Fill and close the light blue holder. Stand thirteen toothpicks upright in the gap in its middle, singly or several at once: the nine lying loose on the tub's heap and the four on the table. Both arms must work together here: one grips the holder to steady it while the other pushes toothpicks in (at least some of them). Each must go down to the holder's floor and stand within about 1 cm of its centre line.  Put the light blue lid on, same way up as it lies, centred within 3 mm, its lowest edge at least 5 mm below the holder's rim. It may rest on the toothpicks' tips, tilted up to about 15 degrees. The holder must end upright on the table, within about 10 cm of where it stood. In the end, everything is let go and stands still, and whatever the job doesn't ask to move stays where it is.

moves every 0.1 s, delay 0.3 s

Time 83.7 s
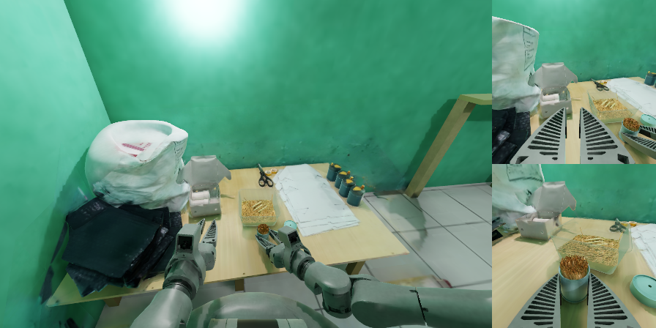C532 R514660376457545578588500548048e614583266 L470624357501533594600503498024e443594195 E500533

L536512543494516503500
L537513543492517503500
L534515543490518503500
L534516543488520503500
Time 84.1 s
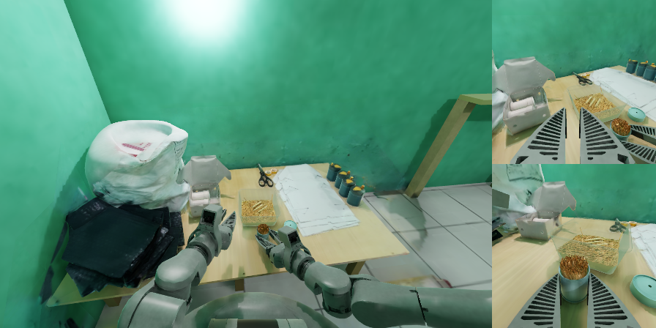C532 R514660376457545578588500548049e614583266 L486631375520542588597506475024e439605224 E500533

L529518540486521505500
L525519538484522507500
L517519534484518508500
L508516531486513509500
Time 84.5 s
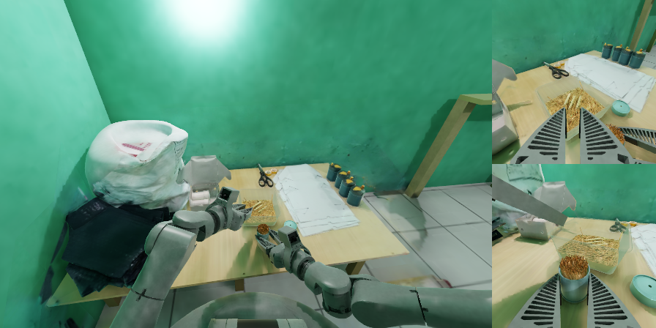C532 R514660376457545578588500548049e614583266 L500639389538555574588503452024e433605253 E500533

L505510522489508508500
L502505517493504507500
L504503510496502505500
L502502506498501503500
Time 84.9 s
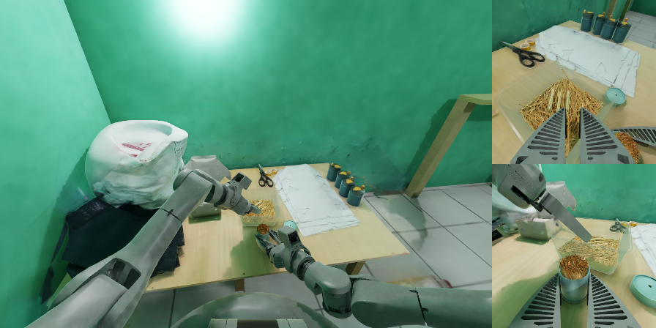C532 R514660376457545578588500548049e614583266 L510651400548576544571496429024e431585292 E500533

L501501502
hold
hold
hold
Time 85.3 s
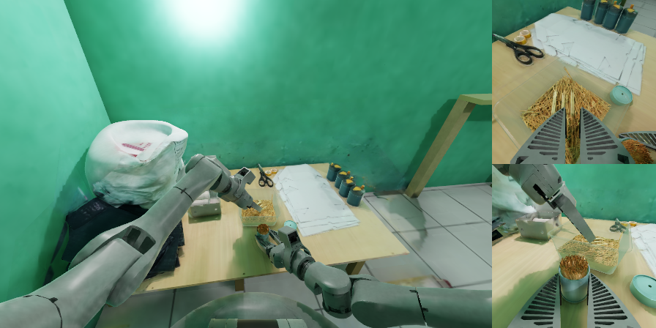C532 R514660376457545578588500548049e614583266 L510653404545581538569496427024e435577302 E500533

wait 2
L504504504500500500489
L508508509500500500489
L508508509500499500495
L506506507
L504503504
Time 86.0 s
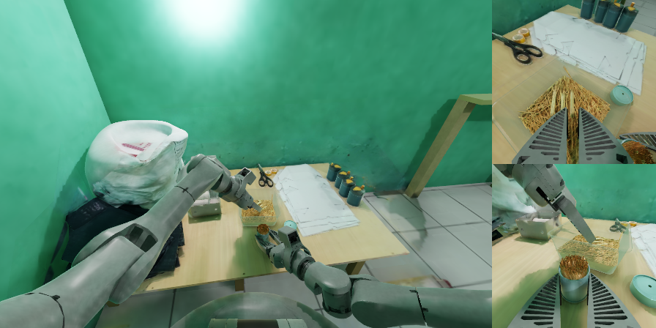C532 R514660376457545578588500548049e614583266 L512654404545581537568496427015e436576303 E500533

L502501504
L500500503
L499499502
L499499502
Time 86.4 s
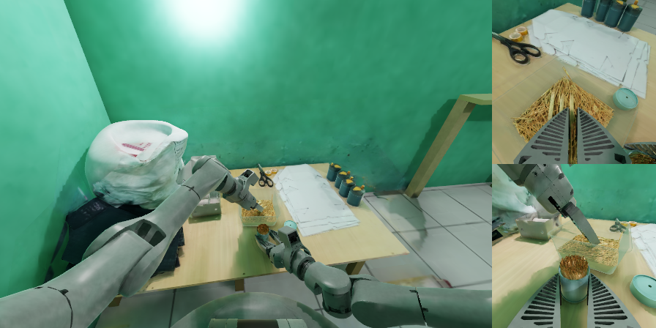C532 R514660376457545578588500548049e614583266 L514657406544582537569495428012e439574305 E500533

L499499502
L499499502
L499499502
L499499502
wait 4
L500501500
L500502500
L500503500
L499505499
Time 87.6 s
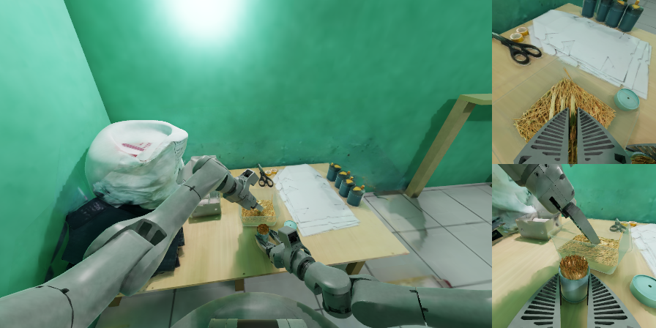C532 R514660376457545578588500548049e614583266 L514657407544582537569496428012e439574305 E500533

L499504499
L500504499
L500504499
L500503499
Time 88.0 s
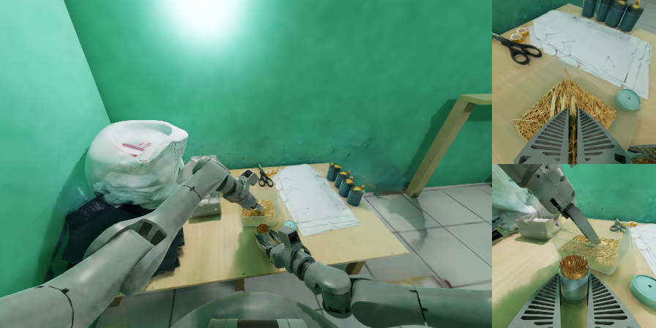C532 R514660376457545578588500548049e614583266 L514657407544581538569496428012e439574305 E500533

L499502499500500500495
L499502499500500500495
L499502498
L499503498
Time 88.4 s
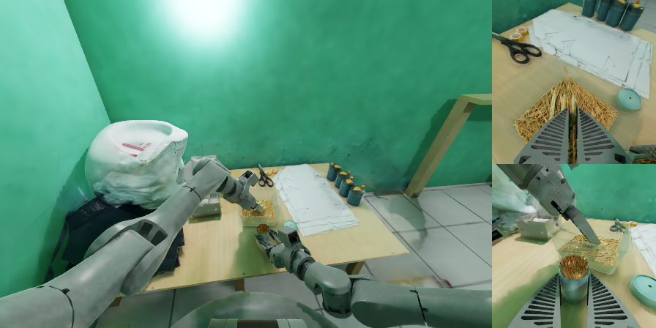C532 R514660376457545578588500548049e614583266 L514658407544581538569496428010e440574305 E500533

L499502498
L499502498
L499500499
L498497499
L500492496
L502488495
L503488494
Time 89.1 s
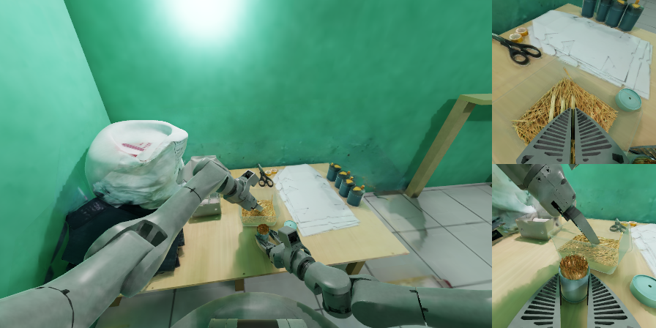C532 R514660376457545578588500548049e614583266 L514658407544581538569496428002e440575305 E500533

L501490495
L500495496
L499500497
L498502498
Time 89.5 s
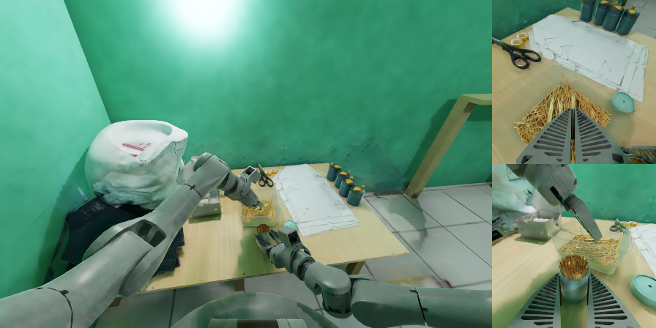C532 R514660376457545578588500548049e614583266 L515653406544581538569497428002e439575304 E500533

L498502498
L498501498
L499501498
L499502498
L499501498
L499501498
L499502498
L499501498
L499501498
L499501498
L499499497501503501500
L499498496503506503500
L499493496509511506500
L499489496513515507500
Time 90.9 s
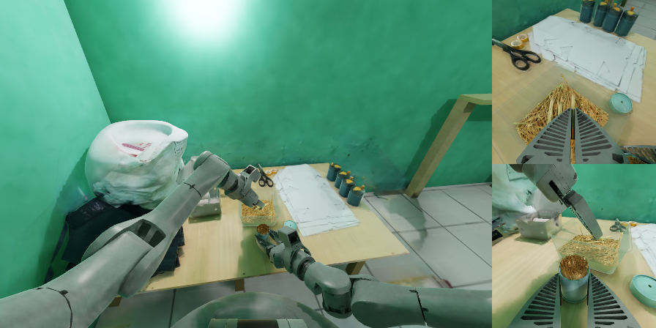C532 R514660376457545578588500548049e614583266 L515652406544581538568497427002e438575304 E500533

L498488493515520509500
L496488491517522511500
L495486490519523512500
L496488488519523513500
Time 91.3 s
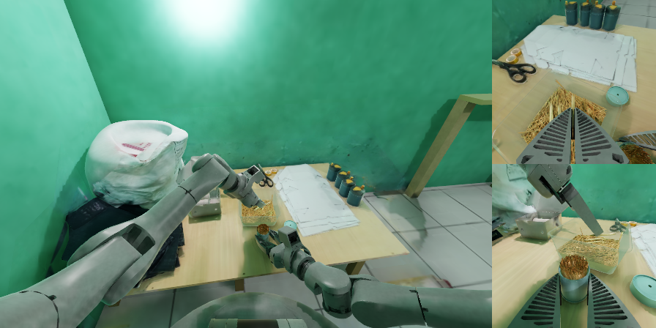C532 R514660376457545578588500548049e614583266 L516648404544580541554513417002e433575303 E500533

L496490487518523513500
L496490487518522513500
L496490487519522514500
L497491485518522514500
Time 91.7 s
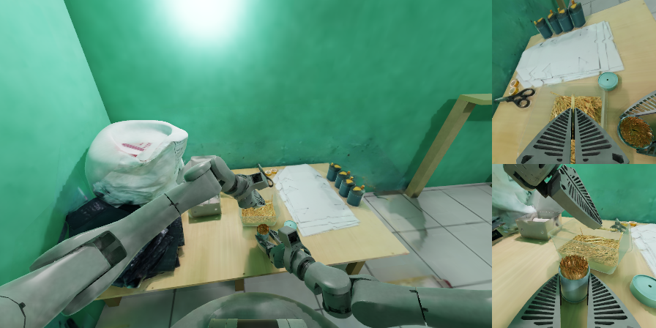C532 R514660376457545578588500548049e614583266 L515643400545576548520543412002e422573300 E500533

L496491485518522515500
L496492486519522515500
L497492486518521515500
L497494485518521515500
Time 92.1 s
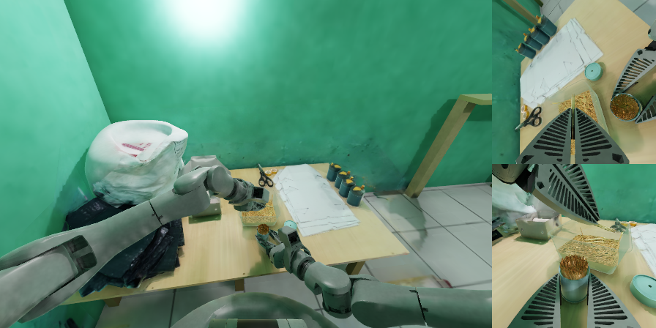C532 R514660376457545578588500548049e614583266 L515639395546572553482565427002e413569297 E500533

L498494485518521516500
L498496484518521516500
L498495485518520516500
L498497485518520517500
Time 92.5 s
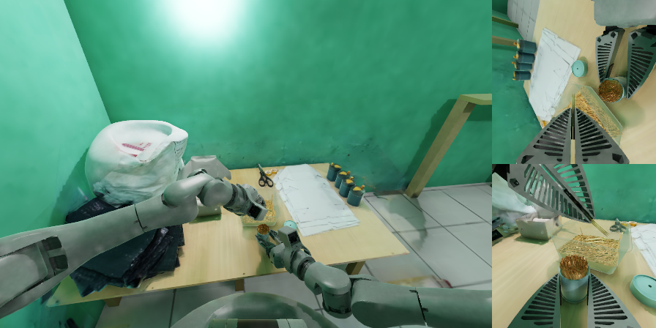C532 R514660376457545578588500548049e614583266 L514636390547567557447573457002e407564295 E500533

L499497486518520517500
L499498486518520517500
L498500487517519518500
L498501487517519518500
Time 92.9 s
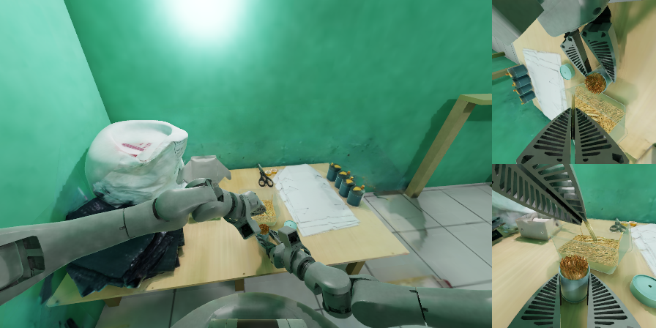C532 R514660376457545578588500548049e614583266 L514634384548564560425566490002e403560294 E500533

L499500488517519519500
L499502488517518519500
L500502491515516517500
L500503492513514515500
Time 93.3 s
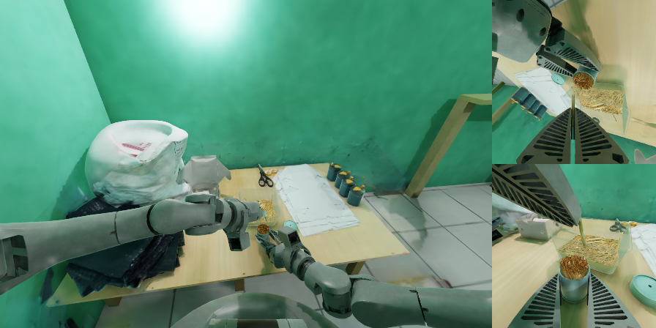C532 R514660376457545578588500548049e614583266 L514633379549560563413537532002e400557294 E500533

L500501495509510510500
L500502495505507507500
L499501498502503503500
L500501498
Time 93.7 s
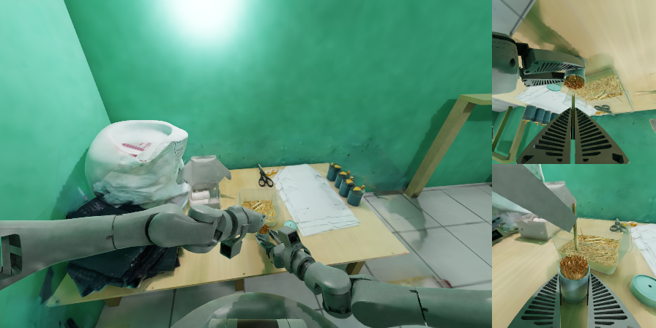C532 R514660376457545578588500548049e614583266 L515634376549558565417508555002e400555294 E500533

hold
hold
hold
L500502499
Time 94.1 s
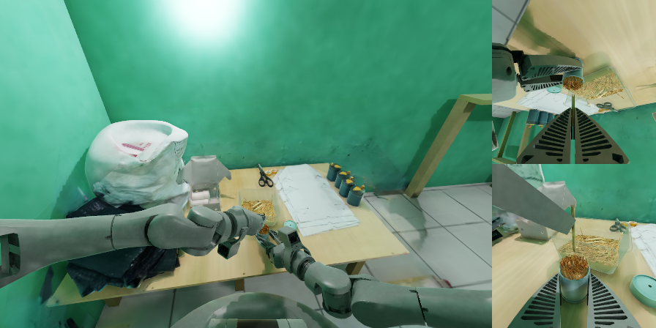C532 R514660376457545578588500548049e614583266 L515634375549558565419502559002e400555295 E500533

L500503500
L500506501
L500509501
L501512500
L501513499
L500514499
L500516499
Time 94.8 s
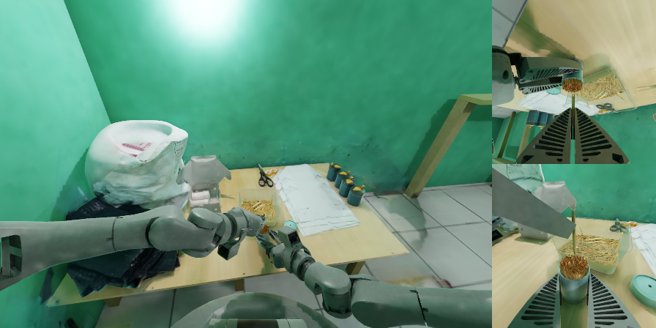C532 R514660376457545578588500548049e614583266 L514636376549558565419502559002e400556294 E500533

L501517499
L501517498
L501513499
L500509499
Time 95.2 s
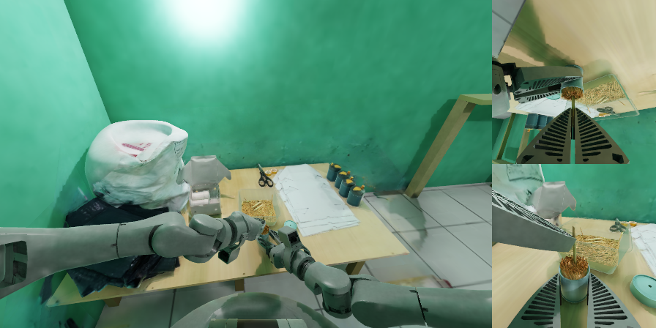C532 R514660376457545578588500548049e614583266 L514641376549558565419502559002e401558294 E500533

L501505499500500500511
L501503499500500500511
L500501499500500500506
hold
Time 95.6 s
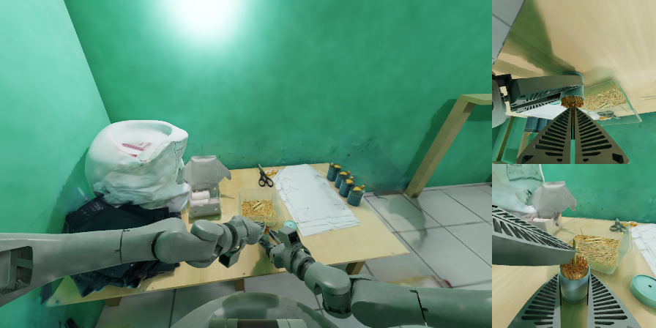C532 R514660376457545578588500548049e614583266 L514645376549558565419502559005e402560294 E500533

hold
hold
hold
hold
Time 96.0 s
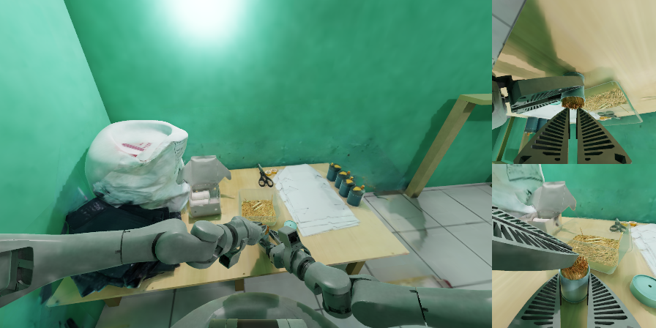C532 R514660376457545578588500548049e614583266 L515646375549558565419502559012e402561294 E500533

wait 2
L500497501498498498512
L499493501495495495512
L498487503490490489507
L497485503487486485500
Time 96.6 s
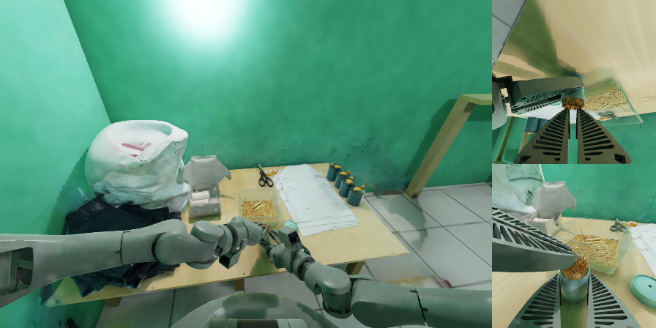C532 R514660376457545578588500548049e614583266 L515646375549558565419503559014e402561294 E500533

L495486505483482482500
L495487506480479479500
L494488510479477479500
L493493512478477479500
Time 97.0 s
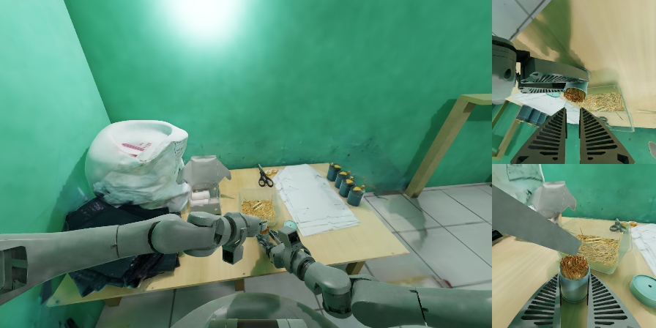C532 R514660376457545578588500548049e614583266 L514641376550560563414526543023e401560292 E500533

L494494514479477479500
L494496515479476480500
L495498515478476480500
L496499516478476480500
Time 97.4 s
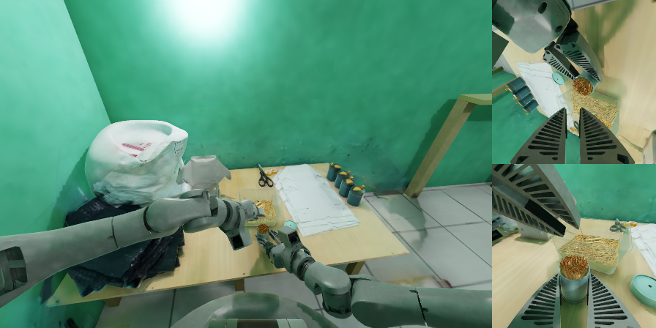C532 R514660376457545578588500548049e614583266 L511636381549563560420560502023e400561290 E500533

L495501517478475481500
L496503517478475481500
L498505517478475482500
L498507517477475482500
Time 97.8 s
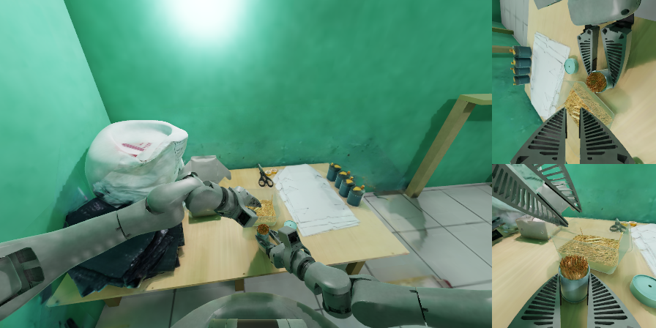C532 R514660376457545578588500548049e614583266 L508635388547567557448573456023e402565290 E500533

L500507517477474482500
L500509517477474483500
L503511515477474483500
L503511515478473484500
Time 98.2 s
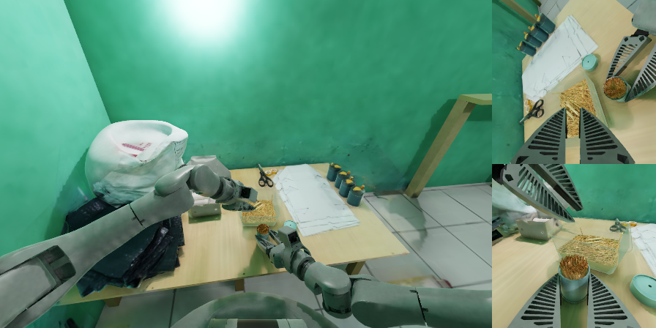C532 R514660376457545578588500548049e614583266 L505637395545572552490562422023e409571292 E500533

L505513513478473485500
L506513513478473485500
L507515512481476486500
L509516510483480488500
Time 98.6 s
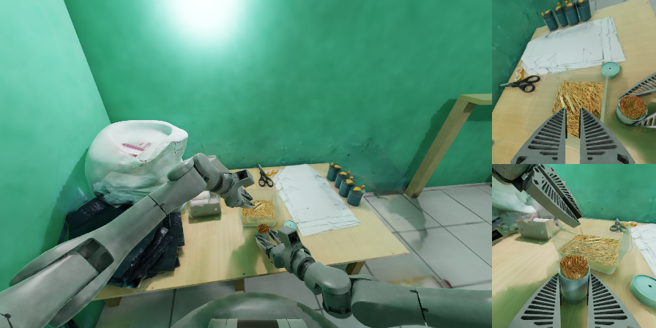C532 R514660376457545578588500548049e614583266 L503643401543578545535532412023e420575296 E500533

L509516506488487492500
L509512506493492495500
L506507504497496497500
L505503502
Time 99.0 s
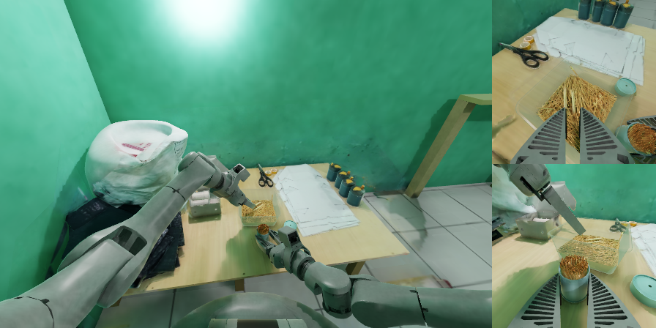C532 R514660376457545578588500548049e614583266 L504650406543581539565502424023e431576301 E500533

L504499502
L504498502
L503498502
L503497502
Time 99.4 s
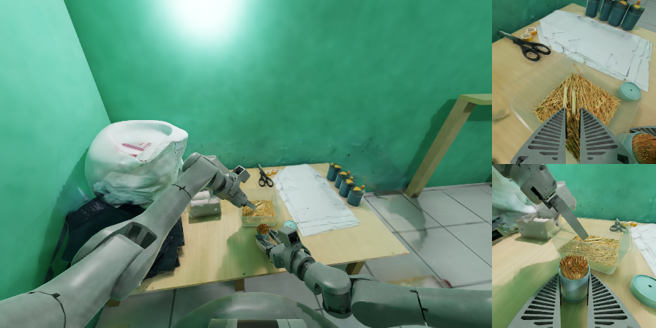C532 R514660376457545578588500548049e614583266 L505654406543582537569497428023e435576303 E500533

L503496502
L503496502
L503497502
L503497502
L503497502
L503496502
L503496502
L502497501
L502498501
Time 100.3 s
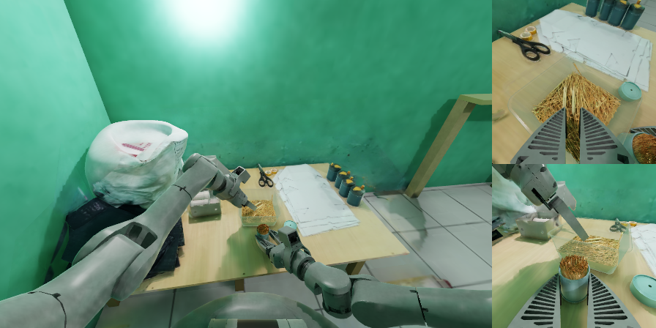C532 R514660376457545578588500548049e614583266 L505654406544582537569496428023e435576303 E500533

L502498501
L502498501
L502498501
L502498501
L501498501
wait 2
L504504503500500500490
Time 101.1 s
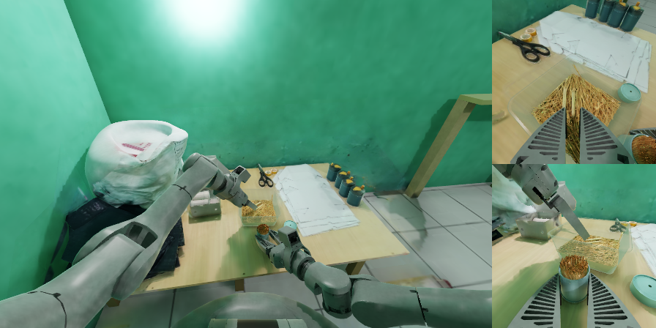C532 R514660376457545578588500548049e614583266 L506653407544582537569496428023e436575303 E500533

L508508506500500500490
L509508505500500500495
L507507504
L505506502
L503504501
L502503501
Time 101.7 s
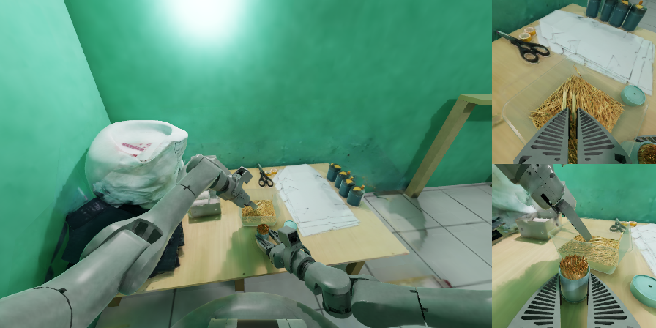C532 R514660376457545578588500548049e614583266 L508656409544582538569496428012e438575304 E500533

L501504500
L501503500
L500503499
L500503499
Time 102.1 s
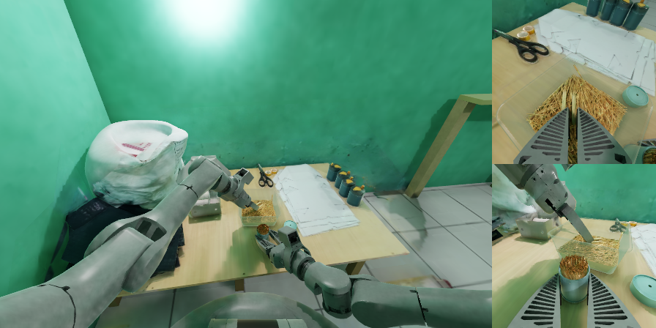C532 R514660376457545578588500548049e614583266 L509658410544581538569496428012e439574305 E500533

L500502499
L500502499500500500494
L500502499500500500494
L500502498
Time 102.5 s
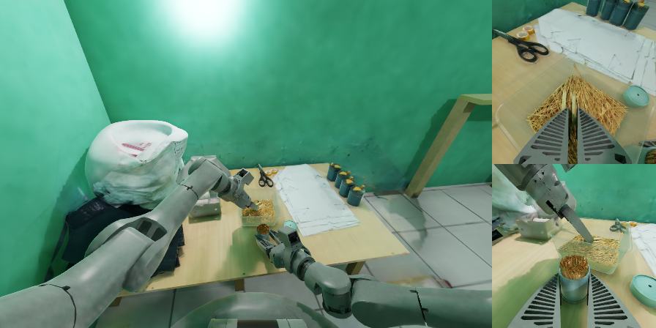C532 R514660376457545578588500548049e614583266 L509658410544581538569496428012e440574305 E500533

L500502498
L500502499
L499502499
L499499499
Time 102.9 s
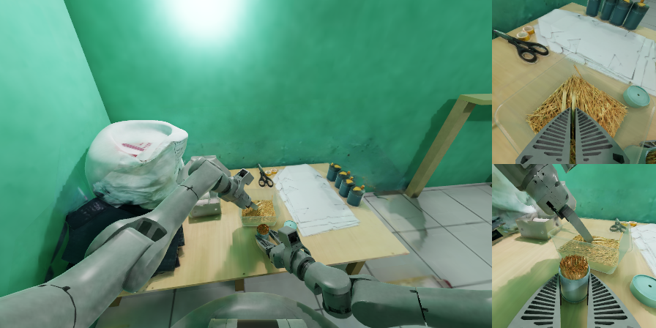C532 R514660376457545578588500548049e614583266 L509658410544581538569496428004e439574305 E500533

L500496498
L501491496
L502488495
L502490494
L501491495
L499496496
L498500498
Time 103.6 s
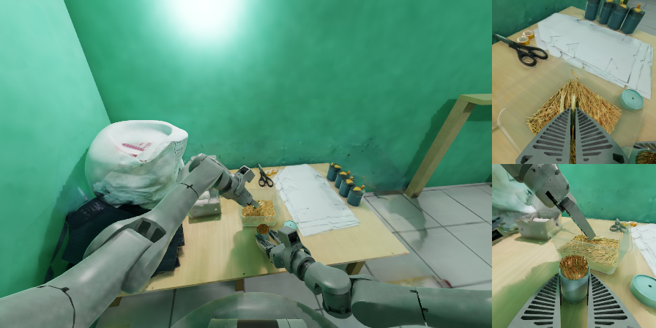C532 R514660376457545578588500548049e614583266 L510654409545581538569496428004e439574305 E500533

L498503498
L498503498
L498503498
L498502498
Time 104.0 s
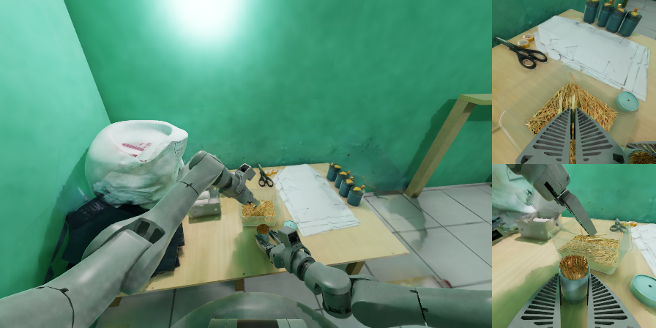C532 R514660376457545578588500548049e614583266 L511652408545581538569496428004e439575305 E500533

L498502498
L498502498
L498502499
L499502499
L499501499
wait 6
L500498499502503502500
L500496498504506503500
L500491498509511505500
L499489496513515507500
L499487493516519509500
L499486491518522511500
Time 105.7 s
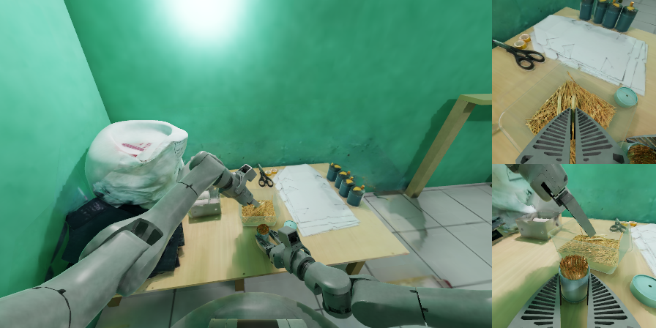C532 R514660376457545578588500548049e614583266 L511651407544581538564502423004e437575304 E500533

L499485490519523512500
L498486489519523512500
L498488487519523513500
L499489486519523513500
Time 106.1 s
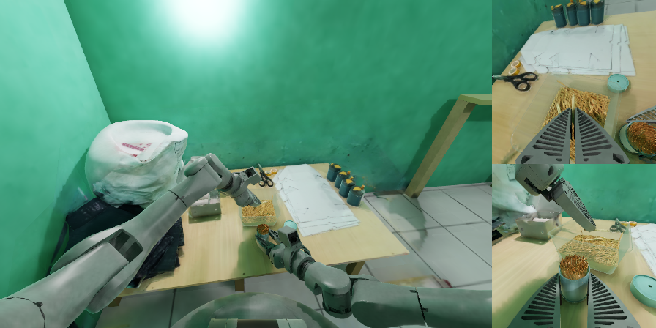C532 R514660376457545578588500548049e614583266 L511646405544578544538528412004e428576300 E500533

L500489485518522514500
L499490485518522514500
L500490485519522514500
L500490486519522514500
